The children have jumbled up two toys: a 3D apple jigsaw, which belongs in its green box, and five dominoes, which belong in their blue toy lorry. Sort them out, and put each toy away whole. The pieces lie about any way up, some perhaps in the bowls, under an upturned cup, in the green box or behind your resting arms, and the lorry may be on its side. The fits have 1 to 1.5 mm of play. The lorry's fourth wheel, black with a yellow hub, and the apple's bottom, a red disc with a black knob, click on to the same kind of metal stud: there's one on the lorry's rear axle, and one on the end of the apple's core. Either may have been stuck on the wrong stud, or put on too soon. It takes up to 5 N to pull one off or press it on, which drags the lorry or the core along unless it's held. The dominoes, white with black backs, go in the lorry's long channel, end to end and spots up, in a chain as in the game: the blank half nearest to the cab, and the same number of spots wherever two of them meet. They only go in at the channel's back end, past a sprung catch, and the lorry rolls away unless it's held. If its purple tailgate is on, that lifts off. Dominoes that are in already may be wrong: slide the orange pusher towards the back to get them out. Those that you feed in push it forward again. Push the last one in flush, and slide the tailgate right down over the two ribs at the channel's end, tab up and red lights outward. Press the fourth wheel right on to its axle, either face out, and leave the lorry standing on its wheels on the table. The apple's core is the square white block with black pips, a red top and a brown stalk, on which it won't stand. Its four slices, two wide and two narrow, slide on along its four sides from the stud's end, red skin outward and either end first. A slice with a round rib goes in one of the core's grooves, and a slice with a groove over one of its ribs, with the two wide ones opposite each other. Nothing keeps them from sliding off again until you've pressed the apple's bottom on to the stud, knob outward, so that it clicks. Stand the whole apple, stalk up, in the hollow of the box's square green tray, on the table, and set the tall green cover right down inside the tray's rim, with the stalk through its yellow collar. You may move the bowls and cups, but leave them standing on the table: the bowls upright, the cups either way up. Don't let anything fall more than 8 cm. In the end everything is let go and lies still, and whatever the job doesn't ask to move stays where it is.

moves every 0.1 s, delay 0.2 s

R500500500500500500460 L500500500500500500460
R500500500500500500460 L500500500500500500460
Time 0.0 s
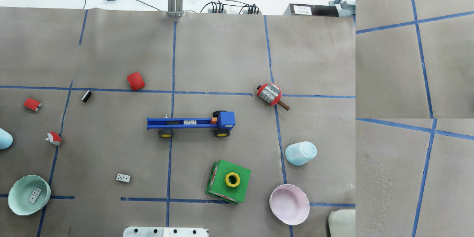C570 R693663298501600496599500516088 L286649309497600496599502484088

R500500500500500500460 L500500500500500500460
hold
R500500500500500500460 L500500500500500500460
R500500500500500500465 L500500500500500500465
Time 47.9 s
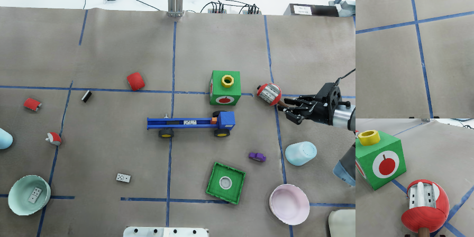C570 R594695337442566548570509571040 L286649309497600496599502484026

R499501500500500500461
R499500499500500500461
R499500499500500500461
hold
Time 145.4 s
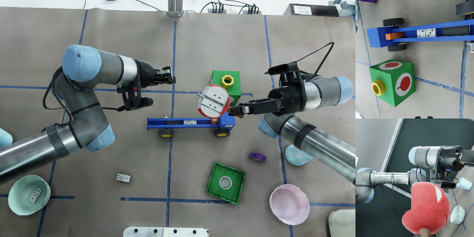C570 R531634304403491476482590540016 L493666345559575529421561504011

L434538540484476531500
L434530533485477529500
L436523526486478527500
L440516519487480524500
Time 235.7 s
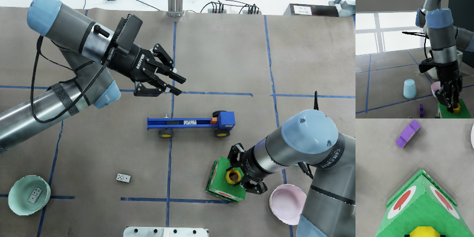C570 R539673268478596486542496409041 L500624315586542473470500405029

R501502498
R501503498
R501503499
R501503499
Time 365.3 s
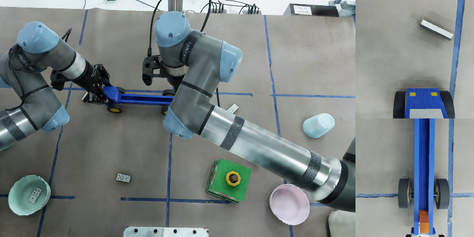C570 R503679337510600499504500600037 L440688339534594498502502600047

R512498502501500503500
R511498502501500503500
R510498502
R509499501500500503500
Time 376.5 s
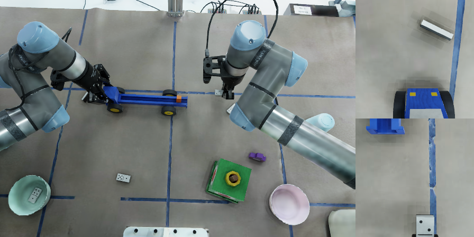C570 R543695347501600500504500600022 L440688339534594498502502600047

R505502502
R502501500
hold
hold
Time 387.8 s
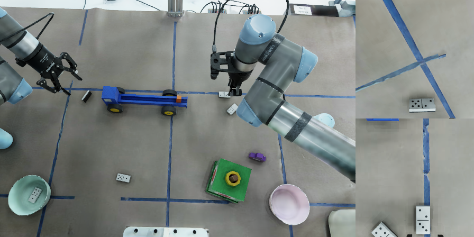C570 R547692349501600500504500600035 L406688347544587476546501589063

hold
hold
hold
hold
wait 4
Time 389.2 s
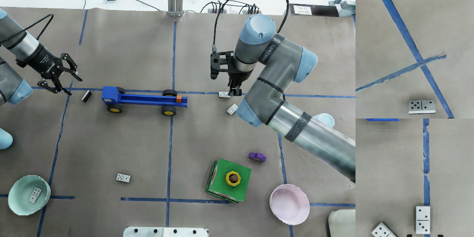C570 R547692349501600500504500600035 L407689347544587477546500589058

L506516497
L506515497500499500500
L506513498
L505510498
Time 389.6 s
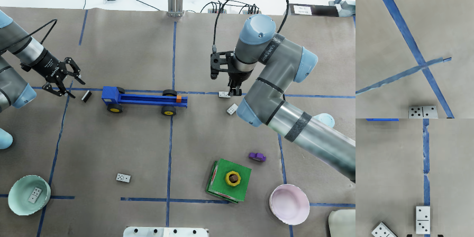C570 R547692349501600500504500600035 L408693347544587477545500589058

L505509498
L505508498
L505508498
L505508499
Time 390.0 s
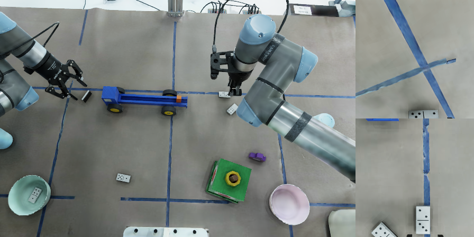C570 R547692349501600500504500600035 L409696346544587478544500590058

L504507499
L504506499
L504506499
L504505499
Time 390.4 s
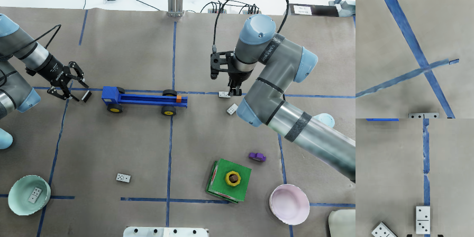C570 R547692349501600500504500600035 L410698346545587478544500590058

L504505499
L504504499
L503504499
L503504499
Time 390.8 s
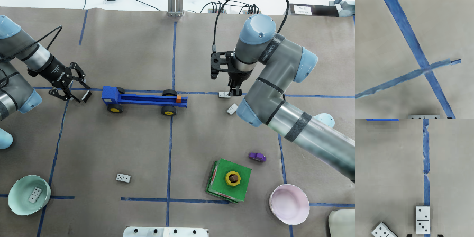C570 R547692349501600500504500600035 L410699345545587478544500590058

L503504499
L503504499
L503504499
L503503499
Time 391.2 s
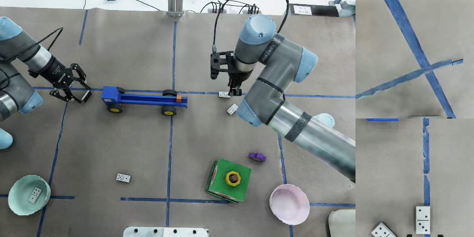C570 R547692349501600500503500600035 L411700345545587478544500590058

L503503499
L503503499
L503503499
L503503500
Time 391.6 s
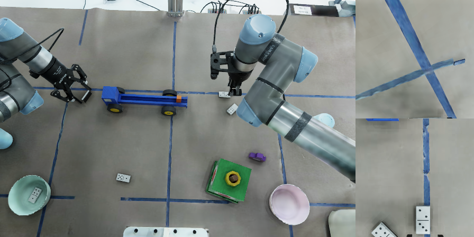C570 R547692349501600500503500600035 L411701345545587478544500590058

L502502500
L502502500
hold
hold
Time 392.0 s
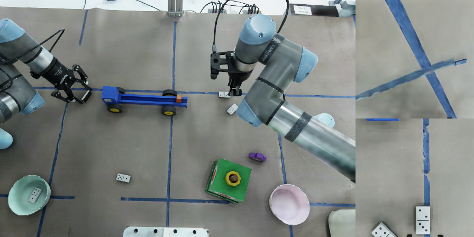C570 R547692349501600500503500600035 L412701345545587478544500590058

L501500500500499500460
L501500500500499500460
L501500500500499500460
hold
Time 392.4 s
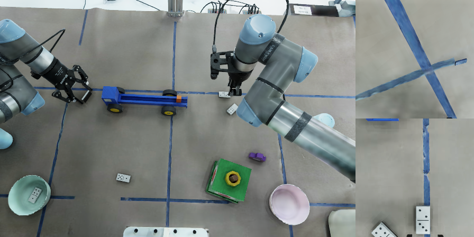C570 R547692349501600500503500600035 L412702345545587478544500590058

L500500500500500500460
L500500500500500500460
L499500500500500500460
L499500500500500500460
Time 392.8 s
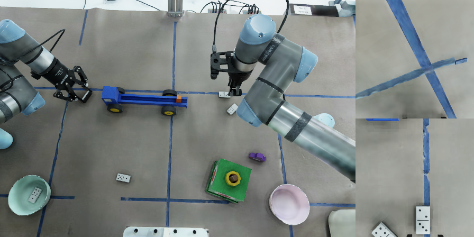C570 R547692349501600500503500600035 L412702345545587478543500590044

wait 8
L500476500
L500452500
L505438498501500501490
L510432496502501503490
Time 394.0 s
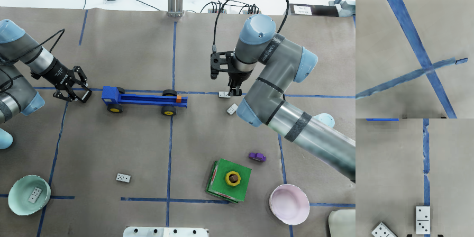C570 R547692349501600500504500600035 L412700345545587478543500590044

L526434488505501509490
L540437482508501514490
L553439475510502519490
L561440470511502522490
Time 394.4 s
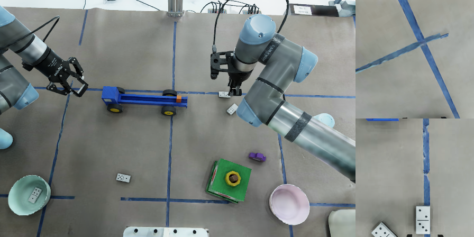C570 R547692349501600500504500600035 L415685344542588480544500590044

L548454474509502517490
L550453473510502518490
L554452472510502519490
L561447471511502521490
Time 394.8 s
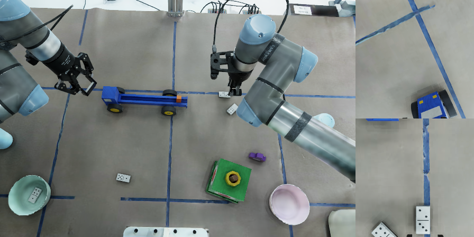C570 R547692349501600500504500600035 L427672338527595487545499589044

L549457476509502517490
L552455475510502518490
L554452474510502519490
L561447471512502521490
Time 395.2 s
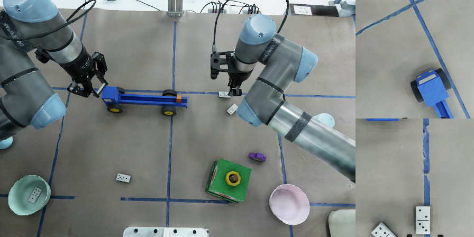C570 R547692349501600500504500600035 L440661332512599495546499589044

L549457477509502516490
L535468483507502511490
L520481489504501506490
L511490494502501503490
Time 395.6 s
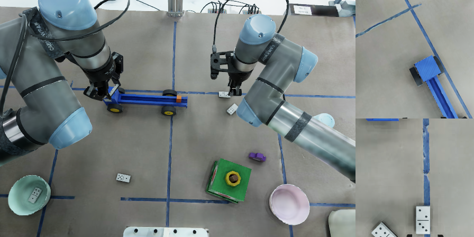C570 R547692349501600500504500600035 L452651326497600504548498588044

L506494497
L504497498
L503498499
L502499499
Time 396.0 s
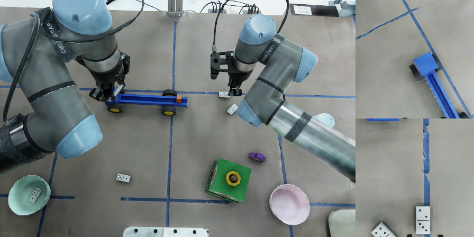C570 R547692349501600500504500600035 L455647324493600506548498588044

hold
hold
hold
hold
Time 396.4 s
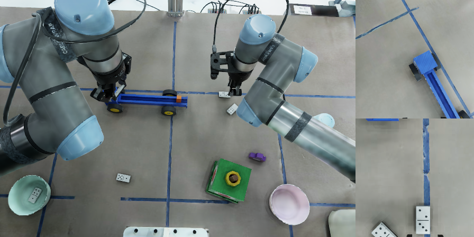C570 R547692349501600500504500600035 L456647323493600507549498587044

L502505501500500501490
L508518502502501504490
L518538503504503509490
L531559501507505515490
L544577497509508519490
L555589489512511523490
L564594479514515524490
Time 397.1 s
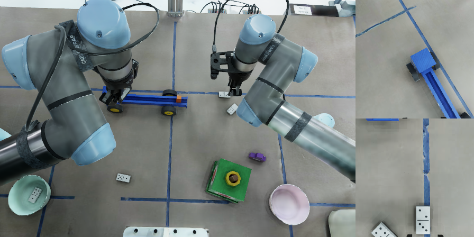C570 R547692349501600500504500600035 L460655324487599510551498586044

L570593469515517525490
L572586461516519523490
L570574456515519520490
L562560456514517516490
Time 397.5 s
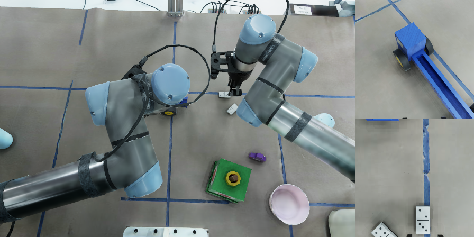C570 R547692349501600500504500600035 L474677320470593523560500580044

L548543464511514512490
L532527475507509508490
L519515485504505505490
L510507492502503502490
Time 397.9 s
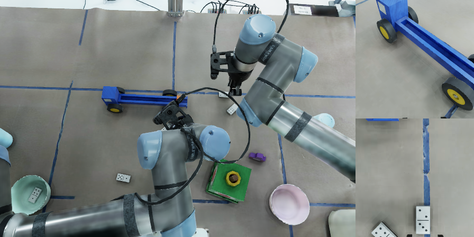C570 R547692349501600500504500600035 L489692309462584538571500571044

L505503496
L502501498
hold
hold
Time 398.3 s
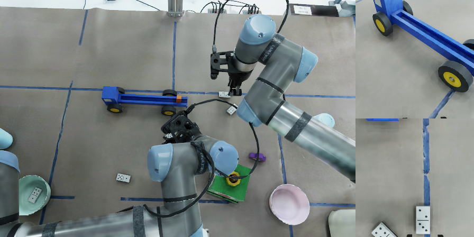C570 R547692349501600500504500600035 L492695307461582542573500568044

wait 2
L499501501
L499502500
L499503500
L499504500
L499505500
L499505500
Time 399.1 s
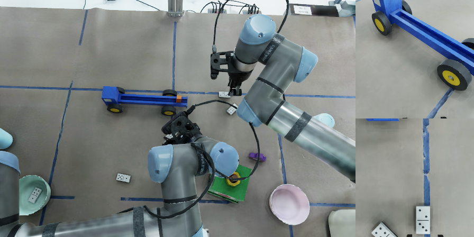C570 R547692349501600500504500600035 L492695306461582542573500568044

L499505500
L499505500
L499505500
L499505500
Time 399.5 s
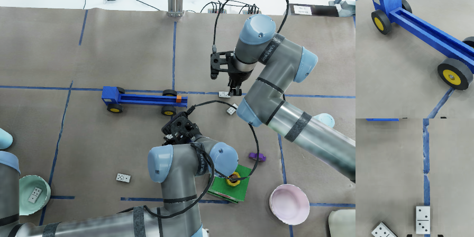C570 R547692349501600500504500600035 L492696306461582542573500568044

L499505500
L499505500
L499505500
L500505500
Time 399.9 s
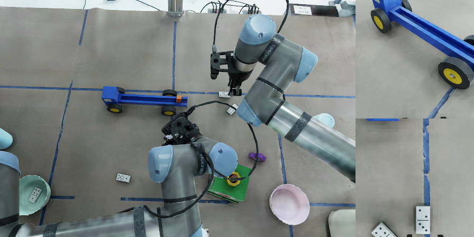C570 R547692349501600500504500600035 L492697306461582542573500568044

L500505500
L500505500
L500505500
L500504500
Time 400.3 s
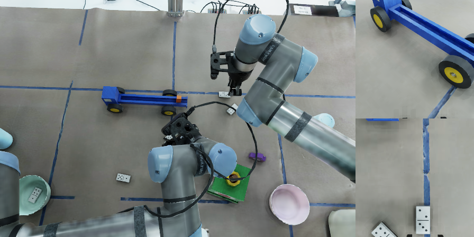C570 R547692349501600500504500600035 L492698307461582542573500568044

L500504500
L501504500
L501504500
L501504500
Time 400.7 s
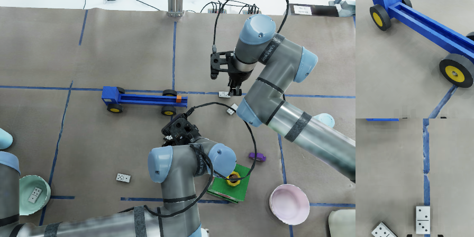C570 R547692349501600500504500600035 L492699307461582542573500568044

L501504500
L501503500
L501504500
L501503500
